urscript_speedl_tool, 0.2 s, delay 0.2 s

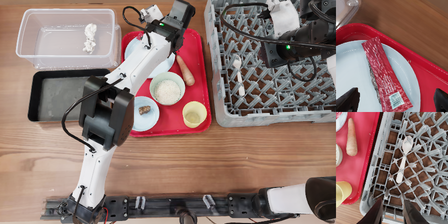R 239 499 307, -12 91 39, 95 0 30, 19. L -35 677 480, -26 75 60, 83 -15 54, 72. Camera 783, 0 95 30, 100 0 0

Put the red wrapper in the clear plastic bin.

speedl(in_tool([0.000, 0.000, 0.000, 0.00, 0.00, 0.00]), a=5) # right
rq_move(203) # right
speedl(in_tool([-0.003, -0.002, -0.002, 0.00, 0.00, 0.01]), a=5) # left
rq_move(67) # left
